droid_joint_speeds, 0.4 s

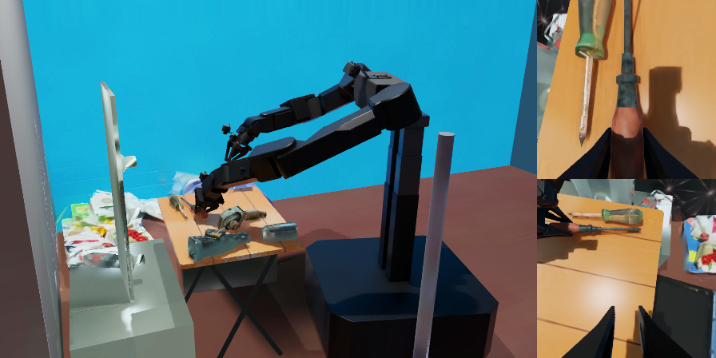R joints -41 54 54 -98 -64 -10 45, 505 -280 149, 61 27 -74, 41 -91 0, 23. L joints 63 4 -88 28 45 -22 -28, 623 -66 24, 42 -37 -83, -88 -38 -28, 29. Camera 591 1778 817, -11 -93 -34, -99 12 0

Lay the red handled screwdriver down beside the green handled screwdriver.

[0.00, 0.00, 0.00, 0.00, 0.00, 0.00, 0.00, 0.76, 0.00, -0.01, 0.00, 0.01, 0.00, 0.01, 0.00, 0.55]
